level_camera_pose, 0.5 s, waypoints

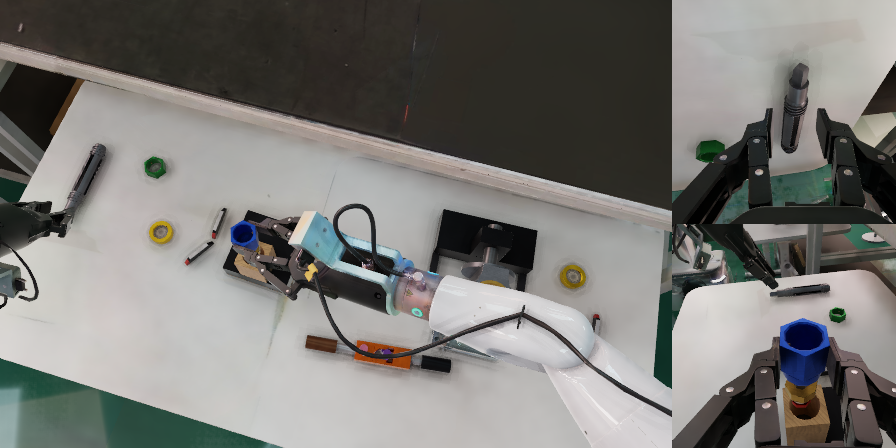R -124 722 248, -86 34 39, 42 2 91, 35. L -481 864 348, -3 86 51, -96 -16 21, 35. Camera 931, 0 94 35, 100 0 0
R469680312414534539542502591035 L380716337497586551404484521035

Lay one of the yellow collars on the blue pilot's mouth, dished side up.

R469682312414534539542501591000 L379717338495585552405480525036
